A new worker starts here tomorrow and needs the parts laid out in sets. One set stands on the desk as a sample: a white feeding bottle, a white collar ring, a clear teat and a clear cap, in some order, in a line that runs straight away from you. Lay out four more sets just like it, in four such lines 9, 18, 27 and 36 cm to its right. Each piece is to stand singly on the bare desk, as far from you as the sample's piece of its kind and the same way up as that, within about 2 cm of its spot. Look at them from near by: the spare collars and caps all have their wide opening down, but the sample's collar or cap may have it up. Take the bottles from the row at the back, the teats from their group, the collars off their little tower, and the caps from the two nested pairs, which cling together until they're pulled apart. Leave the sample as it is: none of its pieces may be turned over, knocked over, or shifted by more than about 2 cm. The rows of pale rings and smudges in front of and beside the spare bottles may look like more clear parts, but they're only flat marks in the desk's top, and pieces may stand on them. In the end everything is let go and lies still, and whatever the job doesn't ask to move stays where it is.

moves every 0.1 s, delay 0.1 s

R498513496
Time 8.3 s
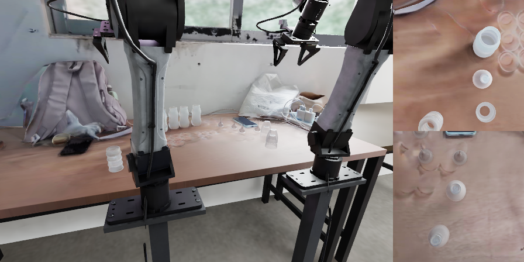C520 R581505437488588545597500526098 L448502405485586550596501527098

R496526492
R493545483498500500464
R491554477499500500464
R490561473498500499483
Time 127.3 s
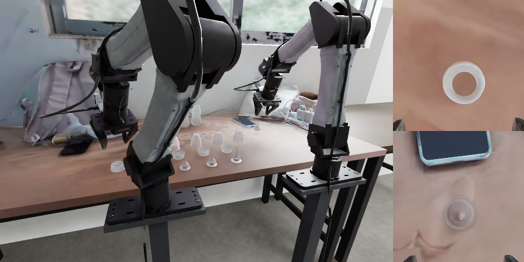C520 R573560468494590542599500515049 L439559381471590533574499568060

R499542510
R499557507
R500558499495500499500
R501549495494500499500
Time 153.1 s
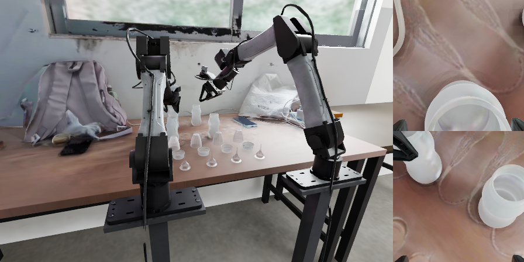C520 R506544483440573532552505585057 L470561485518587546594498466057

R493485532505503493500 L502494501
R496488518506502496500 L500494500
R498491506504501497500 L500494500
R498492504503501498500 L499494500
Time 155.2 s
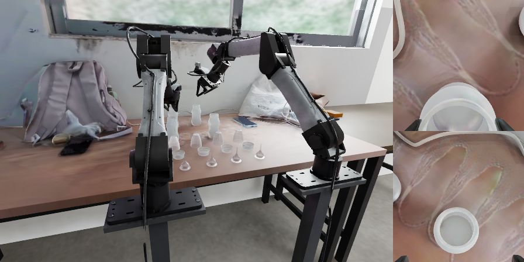C520 R504541494448577537555497583057 L471560485517587547594499467039

L500501500500500500490
L500501500500500500490
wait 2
L500494500501500500490
R500498500 L500487500502500500490
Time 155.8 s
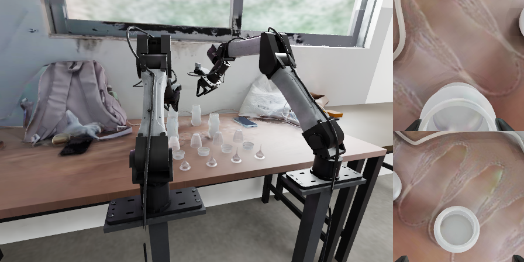C520 R504541494449577537555497583057 L471560485517586547594499467039

R500498500 L503476495
R500498500 L507467489502501500490
L520470471501505500490
R500498500 L532477456500508500490
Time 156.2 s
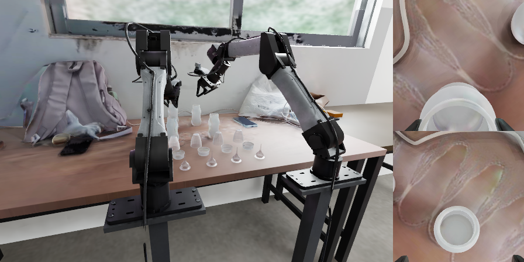C520 R504541494449577537555497583057 L472553483517586549594500467039

R496509503499500500500 L541489445499511500490
R493520505498500500500 L544497443499512500490
R487538510496500498500 L544506441498512500490
R482556512494500497500 L543511441497512500490
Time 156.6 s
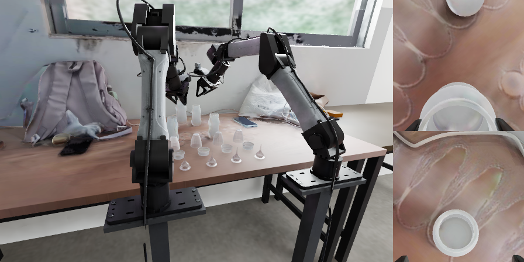C520 R503542495448577538555496583057 L484547465522585547591501457039

R483554511494500497500 L535522452497510499490
R488542508495501497500 L527531463498508499490
R493516507 L515534479497505500490
R497502506 L507532488496503500490
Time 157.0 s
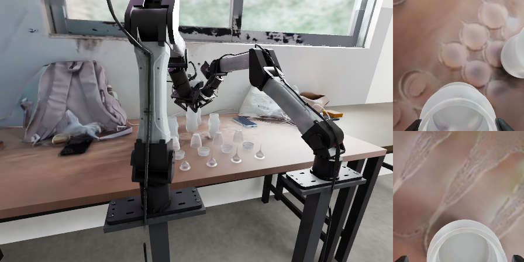C520 R498560497451581531553500585057 L496553449526585545586501449039

R499499505 L503519497
R500502504 L502513498
R501503504 L502511498
R501503503 L502510498
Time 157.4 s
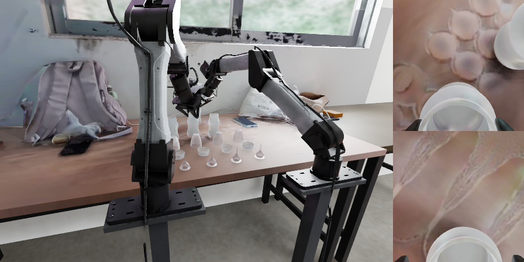C520 R498559498450581532554500584057 L497557448527586544585500448039

R501504502 L502509498
R501504501 L501509499
R501503501 L501508499
L501507499
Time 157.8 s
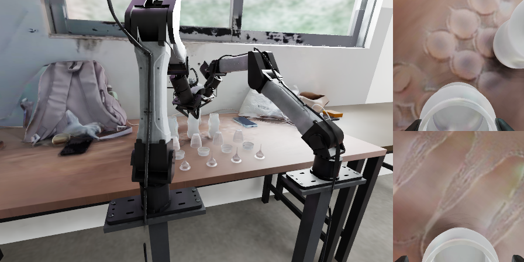C520 R498559498451581532555500584057 L497558448527586544585500447039

L501504499
hold
hold
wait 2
R500500500500500500472 L500500500500500500524
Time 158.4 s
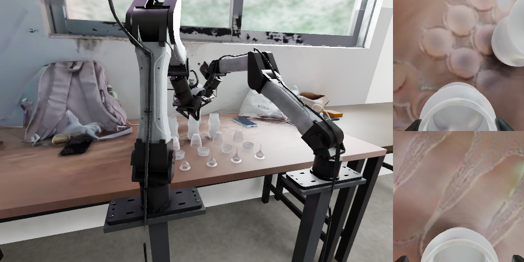C520 R498560499451581532555500583057 L497559447527586542585499447039

R500500500500500500472 L500500501500500500524
R500500500500500500487 L500493501502500500515
R500500500500500500488 L500485501504500500500
R500493500501500501488 L499470496504497500500
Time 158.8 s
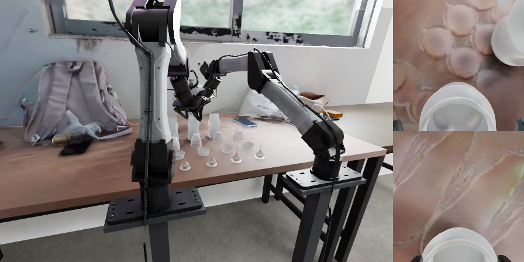C520 R498560499451581532555500583042 L497559447527586542585499447062

R500486500502500502488 L497455491504495499500
R506474494505500503490 L492434477506486499500
R513462488507501505490 L488419469510477499500
R533460468505502504490 L484414459511469500535
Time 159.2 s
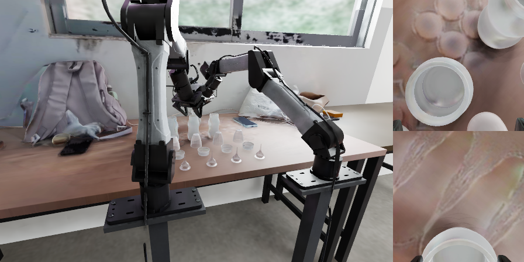C520 R498559498451580534555499583041 L497550440526587542587498451063

R549459454504504503490 L480422450509464499535
R561465445502505501490 L476433446506461499516
R567473446501506501490 L474436446506459499500
R568484445499506500490 L473431449508457499500
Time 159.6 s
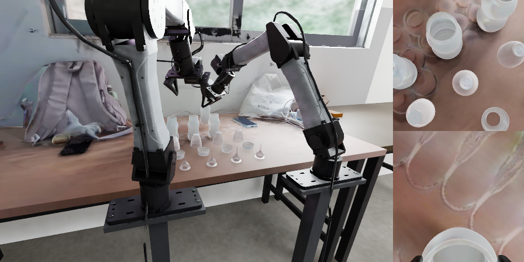C520 R512552482451580536558499582041 L494529421512586549597499477097

R566492444499506499490 L472423452512456499500
R556505451500504500490 L473431461514460499500
R547516458501503500490 L475441469514465498500
R529523473 L480461484512474498500
